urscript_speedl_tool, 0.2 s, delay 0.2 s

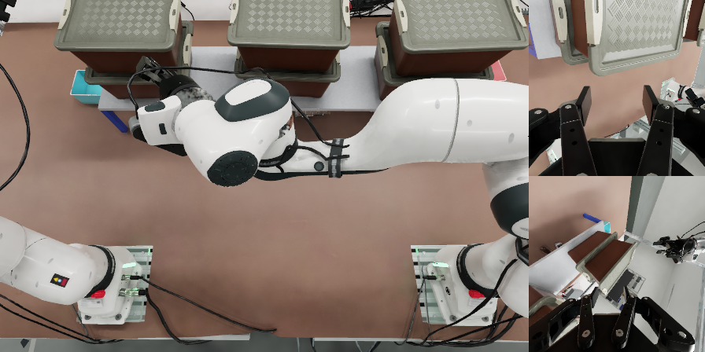R -229 544 424, -51 38 77, -60 -80 0, 56. L -563 509 557, 65 76 0, 76 -65 -1, 56. Camera 1036, -2 95 32, 100 3 0

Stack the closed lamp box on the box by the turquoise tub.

speedl(in_tool([0.000, 0.000, 0.000, 0.00, 0.00, 0.00]), a=5) # right
rq_move(93) # right
speedl(in_tool([0.000, 0.000, 0.000, 0.00, 0.00, 0.00]), a=5) # left
rq_move(92) # left
